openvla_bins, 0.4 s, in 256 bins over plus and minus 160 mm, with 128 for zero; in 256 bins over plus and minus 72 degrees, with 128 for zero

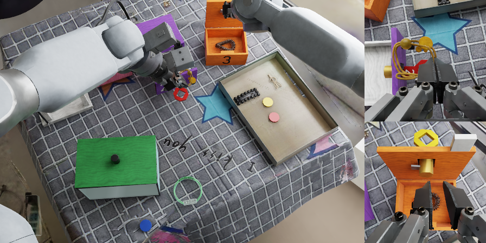R 146 -303 1034, -2 -21 98, 100 -3 1, 17. L 9 -96 976, 47 20 86, 33 86 -38, 4. Camera 987, 0 -40 -92

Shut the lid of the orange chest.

145 77 131 130 128 127 17 92 93 158 124 125 141 0
